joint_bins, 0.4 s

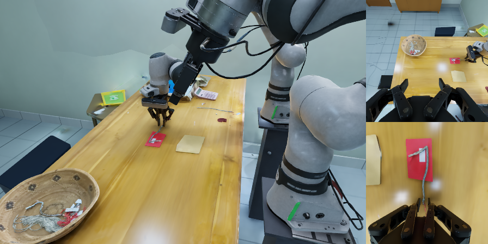R joints 6 36 15 -113 -17 147 -58, 564 -83 20, 0 0 -100, 100 0 0, 26. L joints 9 -64 4 -164 -2 127 10, 345 365 386, 46 0 -89, 2 -100 1, 89. Camera 203 850 603, 22 -84 -50, -97 -25 0

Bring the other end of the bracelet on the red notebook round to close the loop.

127 128 128 128 128 128 128 74 128 128 128 128 128 128 128 255
